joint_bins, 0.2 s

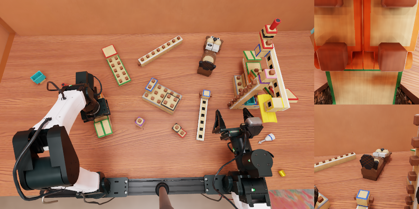R joints 2 1 1 -3 -4 6, 242 -233 189, 100 8 -4, 8 -99 -10, 96. L joints 6 100 60 -49 0 -12, 294 278 37, 2 1 -100, 30 -95 0, 63. Camera 60 34 796, 34 -1 -94, -3 -100 0

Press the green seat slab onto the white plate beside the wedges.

128 128 128 128 128 128 254 128 131 127 129 128 128 59
